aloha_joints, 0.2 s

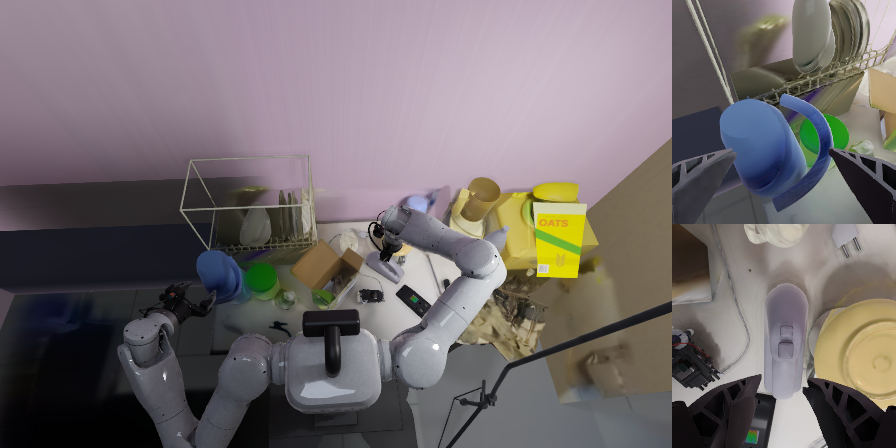R joints 23 -47 -46 -94 81 56 23, 426 -231 139, 0 0 -100, 80 -61 0, 40. L joints 139 -61 -168 -130 -28 46 -69, 257 405 302, 76 -29 -58, -38 -92 -3, 79. Camera -144 -5 1381, 50 -2 -87, -4 -100 0
[2.427, -1.063, -2.926, -2.266, -0.497, 0.797, -1.204, 1.00, 0.410, -0.812, -0.810, -1.648, 1.407, 0.976, 0.395, 0.51]

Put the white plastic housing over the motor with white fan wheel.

[2.427, -1.063, -2.926, -2.266, -0.497, 0.797, -1.204, 1.00, 0.407, -0.811, -0.812, -1.649, 1.409, 0.975, 0.394, 0.50]
